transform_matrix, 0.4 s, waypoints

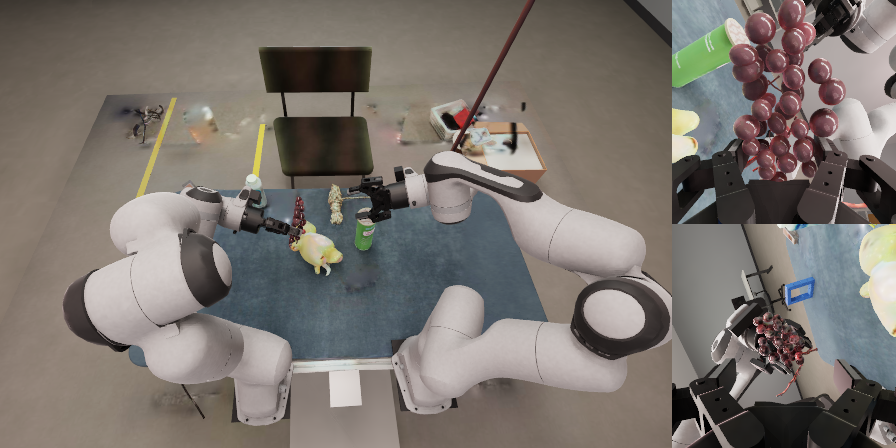R 384 -50 335, 2 96 -30, -32 -27 -91, 85. L 330 121 279, -23 -94 -26, -42 -15 90, 56. Camera -134 31 1109, 51 -3 -86, -5 -100 0
right matrix: 0.946 -0.322 0.017 0.384 -0.110 -0.274 0.955 -0.050 -0.303 -0.906 -0.295 0.335; gripper: 0.085
left matrix: 0.878 -0.418 -0.234 0.330 -0.319 -0.145 -0.937 0.121 0.357 0.897 -0.261 0.279; gripper: 0.056

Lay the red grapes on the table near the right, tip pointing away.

right matrix: 0.981 -0.140 -0.131 0.393 0.111 -0.146 0.983 -0.026 -0.157 -0.979 -0.128 0.339
left matrix: 0.963 -0.190 -0.190 0.315 -0.210 -0.088 -0.974 0.082 0.168 0.978 -0.125 0.313; gripper: 0.016
